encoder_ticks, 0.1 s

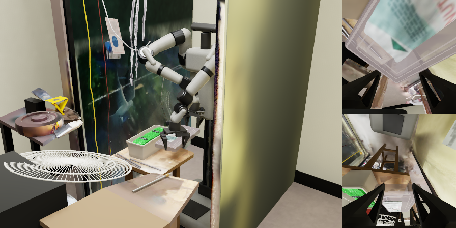R joints -73 17 -110 -127 -54 18 -68, 195 78 112, 26 6 -97, -20 98 1, 65. L joints -87 27 -113 -73 18 1 -43, 450 171 108, 3 1 -100, -87 49 -2, 89. Camera 1645 1198 853, -71 -62 -34, -66 75 0
1222,2239,792,608,1431,2258,1272,65,1055,2356,758,1219,2250,2060,1561,89

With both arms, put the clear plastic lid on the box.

1175,2314,803,570,1433,2224,1296,66,1042,2334,784,1219,2264,2062,1519,88
